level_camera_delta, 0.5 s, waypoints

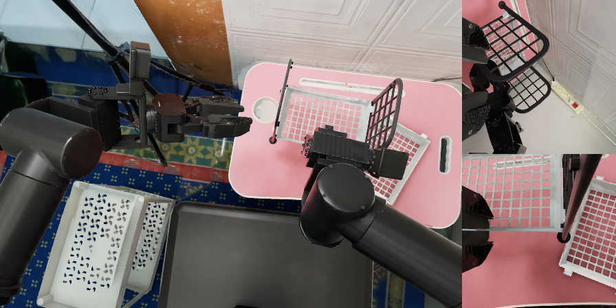R 142 735 147, 6 97 24, -23 25 -94, 2. L -27 560 175, 92 36 13, 34 -63 -70, 37. Camera 867, -8 98 18, 100 8 0

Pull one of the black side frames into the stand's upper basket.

R500499501500500500498 L565525504502500498498
